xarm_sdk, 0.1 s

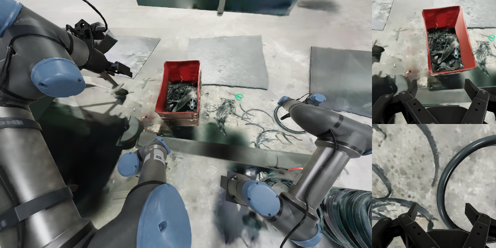R 674 -780 128, 2 -2 -100, 57 -82 2, 87. L 377 370 786, 47 -1 -88, 1 -100 2, 88. Camera 50 -30 1125, 36 16 -92, 21 -97 -9
right.set_servo_cartesian([673.7, -780.3, 127.9, 178.7, -0.2, 35.0])
right.set_gripper_position(848)
left.set_servo_cartesian([376.6, 370.4, 785.7, 178.9, -28.3, 1.1])
left.set_gripper_position(850)

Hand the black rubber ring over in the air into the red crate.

right.set_servo_cartesian([653.6, -796.3, 83.5, 180.1, 0.2, 35.9])
